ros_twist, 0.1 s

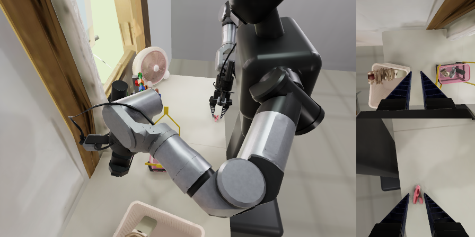R 86 -196 22, 4 42 -91, 99 -12 -1, 41. L 426 325 252, 32 0 -95, -1 -100 0, 26. Camera 215 637 828, 8 -70 -71, -99 -12 1

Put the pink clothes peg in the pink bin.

right_twist: {linear: {x: 0.003, y: 0.014, z: -0.019}, angular: {x: 0.00, y: 0.00, z: 0.00}}
right_gripper: {position: 0.037}
left_twist: {linear: {x: 0.000, y: 0.000, z: 0.000}, angular: {x: 0.00, y: 0.00, z: 0.00}}
left_gripper: {position: 0.027}
